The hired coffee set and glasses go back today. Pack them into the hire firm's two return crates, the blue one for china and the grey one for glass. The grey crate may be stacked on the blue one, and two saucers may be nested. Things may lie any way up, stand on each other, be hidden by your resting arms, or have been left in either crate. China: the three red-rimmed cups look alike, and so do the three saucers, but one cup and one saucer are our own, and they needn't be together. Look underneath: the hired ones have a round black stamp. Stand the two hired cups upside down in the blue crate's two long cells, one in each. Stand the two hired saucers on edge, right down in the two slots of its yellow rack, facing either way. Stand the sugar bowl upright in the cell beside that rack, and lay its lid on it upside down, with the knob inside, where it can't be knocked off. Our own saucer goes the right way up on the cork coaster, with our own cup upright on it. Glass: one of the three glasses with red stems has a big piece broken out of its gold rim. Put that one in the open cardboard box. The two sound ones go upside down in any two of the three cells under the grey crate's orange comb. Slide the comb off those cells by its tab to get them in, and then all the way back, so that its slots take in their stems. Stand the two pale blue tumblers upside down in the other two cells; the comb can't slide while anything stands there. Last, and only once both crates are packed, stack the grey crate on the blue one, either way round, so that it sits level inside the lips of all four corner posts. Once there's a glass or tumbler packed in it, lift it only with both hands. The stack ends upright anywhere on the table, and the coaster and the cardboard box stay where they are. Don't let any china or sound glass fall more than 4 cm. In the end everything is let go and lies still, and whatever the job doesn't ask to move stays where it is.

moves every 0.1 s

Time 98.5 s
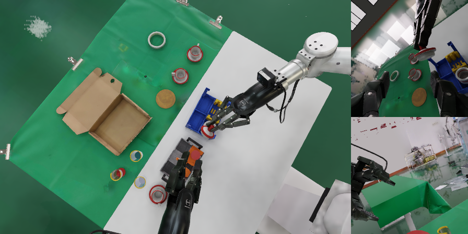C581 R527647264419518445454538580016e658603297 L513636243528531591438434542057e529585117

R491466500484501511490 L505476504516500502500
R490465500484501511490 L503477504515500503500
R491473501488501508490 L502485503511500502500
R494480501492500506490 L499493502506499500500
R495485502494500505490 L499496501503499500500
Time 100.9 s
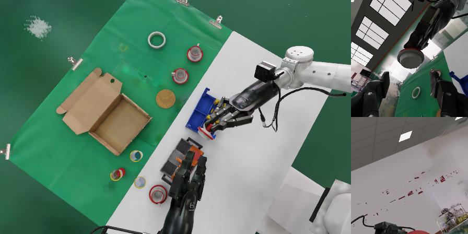C581 R522625263419479446443551565016e649615288 L516626245528509596442423524057e534594119

L505502516
L508501522
L508501524
L508500522501500501500
L507500520
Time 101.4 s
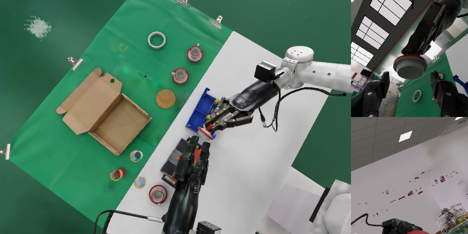C581 R522625263419479446443551565016e649615288 L519627256528509596442422524057e533598123

L504500511
L502499503
L500500500500500500468
L500500500500500500468
L500500500500500500476
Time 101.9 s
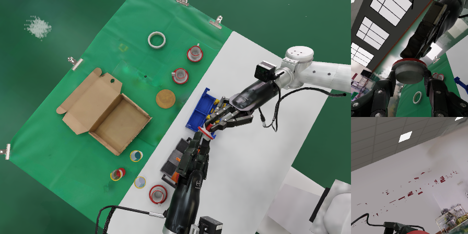C581 R522625263419479446443551565016e649614288 L520627257528508596442422524040e533599124

L500500500500500500487
L500500500500500500487
L500500500500500500487
R500501500500500499522
R500501500500500499522
R500501500501499500518
R500501500500500500505
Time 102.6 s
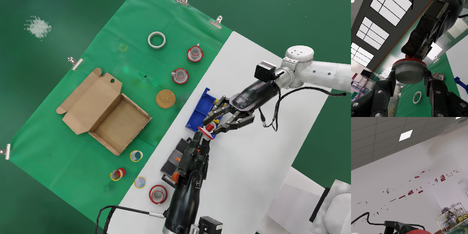C581 R522625263419479445443551565036e649614288 L520627257528508596442422524040e533599124

hold
hold
hold
R508501506
R516503512
